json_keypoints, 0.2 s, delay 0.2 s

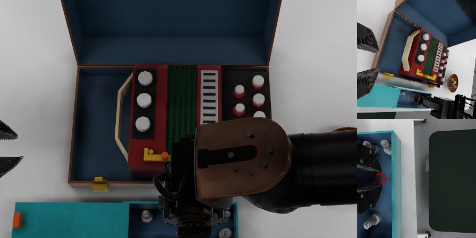R 312 -8 17, 0 -1 -100, -2 100 -1, 20. L 380 248 155, 23 -70 -68, -95 -32 1, 29. Camera 159 0 861, 36 2 -93, 3 -100 -1
{"right": {"points": [312.4, -7.3, 136.9, 312.9, -28.1, 17.1, 312.0, 11.8, 16.8]}, "left": {"points": [352.0, 331.5, 236.4, 356.6, 240.1, 155.0, 403.2, 256.0, 154.7]}}

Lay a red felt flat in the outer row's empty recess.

{"right": {"points": [312.8, -8.4, 174.3, 313.1, -27.0, 54.5, 312.3, 7.6, 54.1]}, "left": {"points": [351.8, 331.4, 236.3, 356.3, 240.0, 154.8, 403.3, 256.0, 154.6]}}
